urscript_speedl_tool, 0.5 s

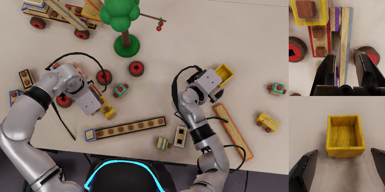R 220 879 293, 65 51 56, 65 1 -76, 72. L -195 856 235, 0 100 -4, -77 -3 -63, 25. Camera 917, 0 96 27, 100 0 0

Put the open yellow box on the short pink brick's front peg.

speedl(in_tool([0.000, 0.001, 0.029, 0.01, 0.00, 0.01]), a=5) # right
rq_move(39) # right
speedl(in_tool([0.000, 0.000, 0.000, 0.00, 0.00, 0.00]), a=5) # left
rq_move(180) # left
